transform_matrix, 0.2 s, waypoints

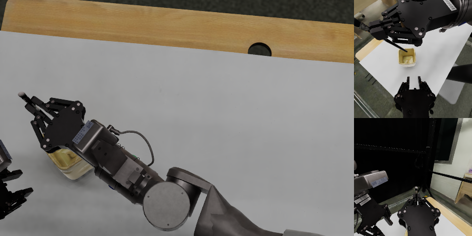R 389 223 253, 50 86 0, 86 -50 0, 6. L 283 256 141, 39 -47 -79, -77 -64 0, 28. Camera 149 -23 1087, 28 3 -96, 11 -99 0
right matrix: 0.000 0.864 0.504 0.389 -0.001 -0.504 0.864 0.223 1.000 0.000 0.001 0.253; gripper: 0.006
left matrix: 0.511 -0.765 0.391 0.283 -0.604 -0.643 -0.470 0.256 0.612 0.004 -0.791 0.141; gripper: 0.028

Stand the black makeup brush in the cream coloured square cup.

right matrix: -0.001 0.864 0.504 0.387 -0.004 -0.504 0.864 0.223 1.000 -0.001 0.004 0.240; gripper: 0.000
left matrix: 0.510 -0.766 0.392 0.283 -0.604 -0.643 -0.471 0.256 0.612 0.004 -0.791 0.142; gripper: 0.030
